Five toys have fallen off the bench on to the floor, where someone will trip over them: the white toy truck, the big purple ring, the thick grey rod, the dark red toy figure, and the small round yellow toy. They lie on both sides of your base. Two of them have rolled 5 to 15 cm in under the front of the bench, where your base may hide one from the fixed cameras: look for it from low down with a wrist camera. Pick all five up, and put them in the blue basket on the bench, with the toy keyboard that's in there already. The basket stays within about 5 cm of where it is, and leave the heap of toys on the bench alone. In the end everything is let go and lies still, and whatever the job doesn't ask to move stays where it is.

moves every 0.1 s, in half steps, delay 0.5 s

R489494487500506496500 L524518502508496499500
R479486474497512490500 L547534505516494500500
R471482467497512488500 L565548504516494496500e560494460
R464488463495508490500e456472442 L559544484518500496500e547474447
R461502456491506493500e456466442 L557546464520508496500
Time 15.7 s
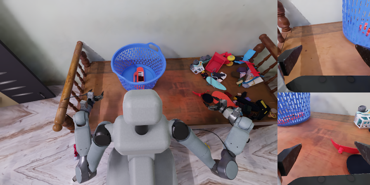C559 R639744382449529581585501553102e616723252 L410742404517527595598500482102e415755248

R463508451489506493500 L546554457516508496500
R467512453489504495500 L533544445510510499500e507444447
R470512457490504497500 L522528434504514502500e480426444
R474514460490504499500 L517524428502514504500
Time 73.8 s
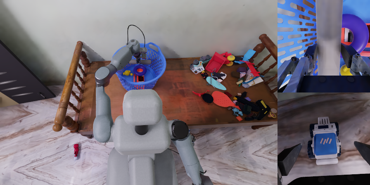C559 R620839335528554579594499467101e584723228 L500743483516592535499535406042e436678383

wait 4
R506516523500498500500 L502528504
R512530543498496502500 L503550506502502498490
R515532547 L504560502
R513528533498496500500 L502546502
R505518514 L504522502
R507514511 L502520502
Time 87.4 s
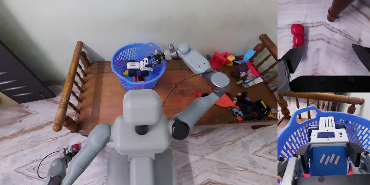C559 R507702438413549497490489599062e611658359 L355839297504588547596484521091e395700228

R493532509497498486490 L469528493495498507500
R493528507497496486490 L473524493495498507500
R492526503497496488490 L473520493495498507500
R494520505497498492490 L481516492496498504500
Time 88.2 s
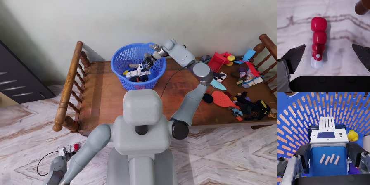C559 R500721440432572485480502598062e591654372 L341854295493592538596496526091e390712235

R496510502 L485512493496500504500
R498508502 L491506495
R500504502 L496502496
R500500502 L496500496
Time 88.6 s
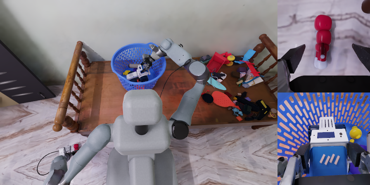C559 R499724440436575483478504598062e588653374 L338857294491592537596498527091e390714236

L496500496
L496500496
hold
hold
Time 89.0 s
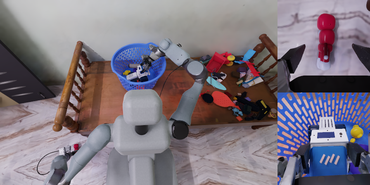C559 R499725440437575482478505597062e586653375 L337858294490593536596499527091e389715237

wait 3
R494528499500500498490 L497526510500504500500
R490550497 L494548517500506500500
R489558491 L494550521502506500500
R491546493 L495542515502506500500
R493528495 L499528508
R493524495500498498490 L499522508
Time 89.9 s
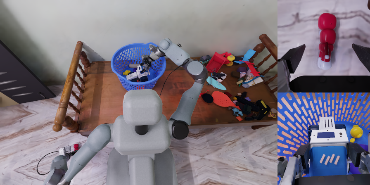C559 R498726442437576483479504598062e586654375 L336860294489593535597501526091e389717238

R493524495 L501520510500502498500
R493522495 L503518510
R498520496 L501516508
R498518496 L503514506
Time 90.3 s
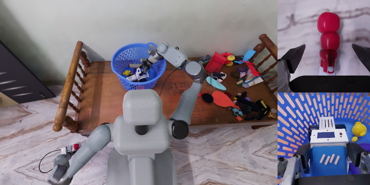C559 R496736441438576483478504598062e585657377 L335868297490593537597501523091e388725243

R498518496 L503514508
R497520494 L505516508502502498500
R499516494 L507512505
R502510496 L504506500
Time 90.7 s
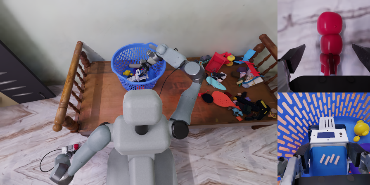C559 R495739441438577483478504597062e584658378 L334871298491593536598501522091e388728246

R502506498 L506504499
R502506498 L506502501
R502506498 L506502503
R502506498 L506502501
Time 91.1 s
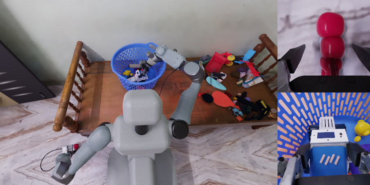C559 R495742440438576483478504597062e584659378 L334874300491593537598501521091e388730247

R502506498 L504502502
R502504498
R502504498
R502504498
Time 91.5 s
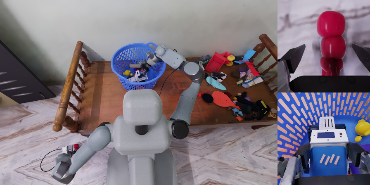C559 R495742440438576483478504597062e584659378 L334874299491593537598501521091e388731248

R502504498
R502504498
R500504498
R500504498
R500504498
R500504498
R500504498498498500528 L500500500500500500460
R500504498498498500528 L500500500500500500460
R498500500500500500524 L500500500500500500460
R498488504502500502508 L500500500500500500460
R500490502 L500500500500500500460
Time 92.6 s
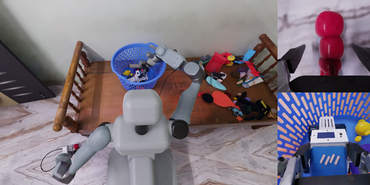C559 R495742440438576483478504597062e584659379 L335874300492593537598500521091e388731248

R500494500 L500500500500500500460
R498496502 L500500500500500500460
L500500500500500500460
hold
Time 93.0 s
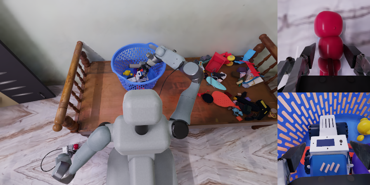C559 R495743440438577481477505597088e584660379 L335874300492593537598500521046e388731248

hold
hold
hold
R512464501502502500500 L511452491502502498490
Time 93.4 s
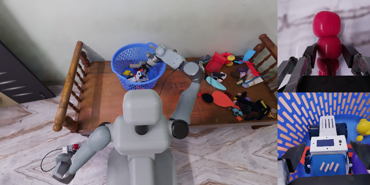C559 R495742440438576482477505597088e584659378 L335874300492593537598500521046e388729247

R524428504 L520404482506502495490
R533408511506506501500 L538386478513504493490
R533412513510512503500 L559392486519504488490
R541416506513514505500 L571400483519504486490
R542418500513514507500 L569400489521506486490
R546424495511514507500 L572400493521508488490
R549428491511512505500 L569402491521508490490
